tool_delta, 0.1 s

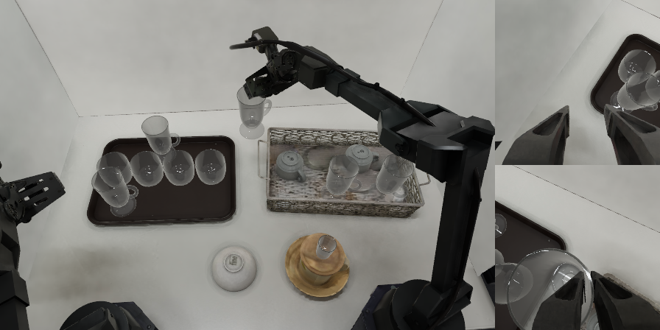R 36 584 644, -35 82 45, 84 6 54, 4. L -412 541 311, -40 71 58, 82 0 57, 30. Camera 832, 0 81 58, 100 0 0

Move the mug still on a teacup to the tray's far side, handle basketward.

R519457529486500513496 L500500500500500500501
